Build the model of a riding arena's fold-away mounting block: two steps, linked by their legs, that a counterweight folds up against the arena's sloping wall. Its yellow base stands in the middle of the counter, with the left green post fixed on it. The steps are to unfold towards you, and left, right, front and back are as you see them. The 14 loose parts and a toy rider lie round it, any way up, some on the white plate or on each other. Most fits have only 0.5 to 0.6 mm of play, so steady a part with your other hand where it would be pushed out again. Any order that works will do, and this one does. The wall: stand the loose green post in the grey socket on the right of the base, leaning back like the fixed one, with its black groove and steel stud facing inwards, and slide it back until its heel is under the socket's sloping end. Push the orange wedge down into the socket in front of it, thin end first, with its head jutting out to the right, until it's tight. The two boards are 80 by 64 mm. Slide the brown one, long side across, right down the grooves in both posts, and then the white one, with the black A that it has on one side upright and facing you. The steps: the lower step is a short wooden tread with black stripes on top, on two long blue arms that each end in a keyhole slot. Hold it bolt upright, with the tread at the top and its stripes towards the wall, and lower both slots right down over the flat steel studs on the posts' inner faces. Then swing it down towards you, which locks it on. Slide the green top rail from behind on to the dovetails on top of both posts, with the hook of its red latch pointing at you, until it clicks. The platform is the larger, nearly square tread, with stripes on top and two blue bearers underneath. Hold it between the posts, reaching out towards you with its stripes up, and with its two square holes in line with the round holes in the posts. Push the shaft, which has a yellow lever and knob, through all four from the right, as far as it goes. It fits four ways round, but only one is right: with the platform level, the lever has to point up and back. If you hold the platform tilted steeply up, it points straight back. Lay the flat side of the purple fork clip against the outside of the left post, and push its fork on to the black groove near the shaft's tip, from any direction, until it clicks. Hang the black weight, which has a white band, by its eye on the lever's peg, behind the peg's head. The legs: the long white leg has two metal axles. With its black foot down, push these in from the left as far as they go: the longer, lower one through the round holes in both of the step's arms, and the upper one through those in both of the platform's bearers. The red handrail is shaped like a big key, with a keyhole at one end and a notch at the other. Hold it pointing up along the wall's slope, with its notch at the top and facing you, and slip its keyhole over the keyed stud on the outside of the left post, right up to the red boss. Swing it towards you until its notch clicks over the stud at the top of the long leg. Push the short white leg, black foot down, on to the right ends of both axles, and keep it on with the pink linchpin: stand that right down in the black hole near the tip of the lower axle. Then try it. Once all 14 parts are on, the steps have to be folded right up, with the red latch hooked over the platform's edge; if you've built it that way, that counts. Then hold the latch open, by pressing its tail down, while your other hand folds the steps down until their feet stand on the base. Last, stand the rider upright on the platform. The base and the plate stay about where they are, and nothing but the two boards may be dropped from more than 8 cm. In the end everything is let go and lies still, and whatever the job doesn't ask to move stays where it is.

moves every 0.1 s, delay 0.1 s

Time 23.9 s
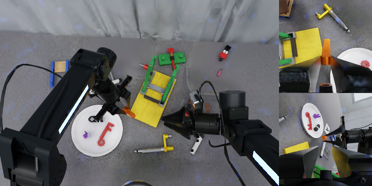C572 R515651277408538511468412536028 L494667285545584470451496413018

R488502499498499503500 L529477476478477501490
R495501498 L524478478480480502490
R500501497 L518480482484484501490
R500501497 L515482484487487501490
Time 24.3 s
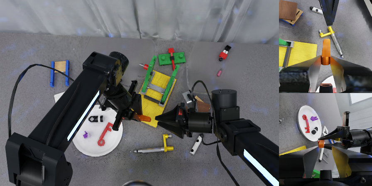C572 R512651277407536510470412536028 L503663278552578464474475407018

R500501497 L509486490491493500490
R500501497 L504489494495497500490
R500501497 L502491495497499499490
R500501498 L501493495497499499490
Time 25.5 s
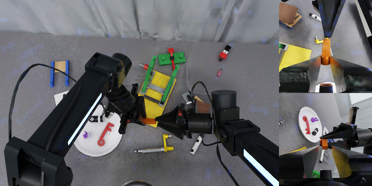C572 R512651276407536509470412537028 L506659276554575462480468408018

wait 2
R495503502499500499500
R490505503498499498500
R488505503498499498500
R491505503
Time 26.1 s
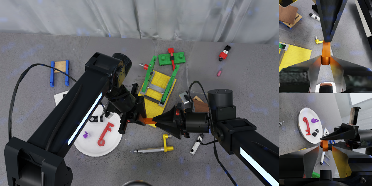C572 R509652276407536507469413539028 L506659276554575462480468408018

R494504503499500498500
R494504504
R493504503
R492505502
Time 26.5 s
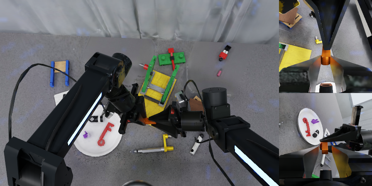C572 R507653277407537506468414539028 L506659276554575462480468408018

R493504502
R497503502
R499502502
R500502502
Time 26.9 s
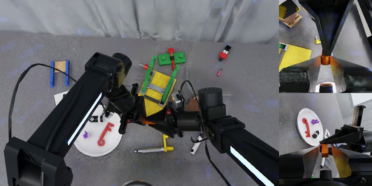C572 R505654277407537506468414539028 L506659276554575462480468408018

R500502502
R500502502
hold
hold
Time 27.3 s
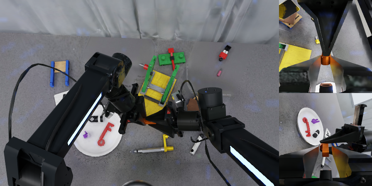C572 R505654277408538507467414539028 L506659276554575462480468408018

hold
R500500500500500500472
R500500500500500500472
R500500500500500500485
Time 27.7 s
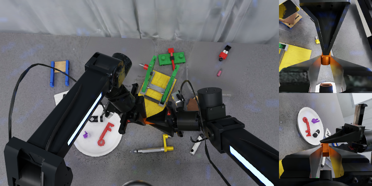C572 R505654277408538507467414539012 L506659276554575462480468408018

R500500500500500500489
R500500500500500500489
R500500500500500500489
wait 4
L500500500500500500515
L500501500500500500515
L500500500500500500513
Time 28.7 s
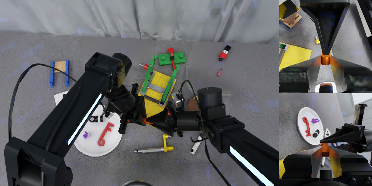C572 R505655277408538507467414539012 L506659276554575462480468408030

L500501500
hold
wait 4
L493491505
L486481510
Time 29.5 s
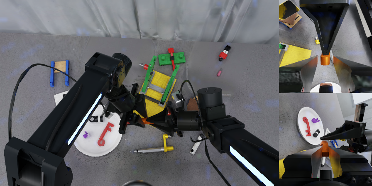C572 R505655277408538507467414539012 L506658277555575462480468407032

L482479511
L482484508
L490493502
L496499498
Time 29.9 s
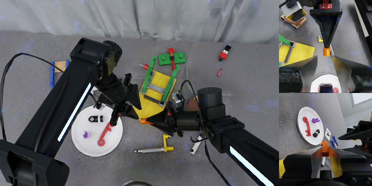C572 R505655277408538507467414539012 L500650281555575463480469407032

L498503498
L498504499
L499502499
hold
